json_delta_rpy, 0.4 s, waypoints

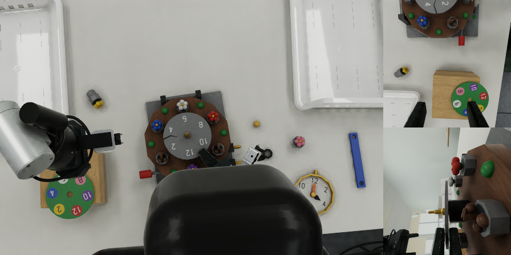R 266 -27 108, 81 58 -8, -6 -4 -100, 4. L 275 236 235, 1 -21 -98, -100 -9 1, 49. Camera 134 10 1181, 18 -1 -98, -7 -100 0

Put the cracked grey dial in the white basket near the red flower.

{"right": {"position": {"x": 6.2, "y": -8.9, "z": 50.3}, "rotation": {"roll": 0.1, "pitch": 0.7, "yaw": -2.0}, "grip": 0.00}}
